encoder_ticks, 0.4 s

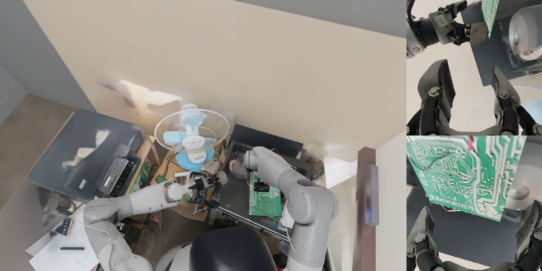R joints 36 -88 -74 -85 -104 -30 -34, 510 -208 169, 20 -22 -95, 2 97 -22, 109. L joints 31 -47 5 -100 132 14 -1, 434 -32 212, 40 -90 -17, 13 23 -96, 49. Camera 66 57 1293, 48 2 -88, 7 -100 2
2455,1043,1208,1082,866,1707,1662,109,2400,1512,2107,905,3547,2209,2040,49

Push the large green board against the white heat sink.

2424,1040,1204,1124,868,1704,1649,110,2400,1513,2106,903,3547,2208,2039,50
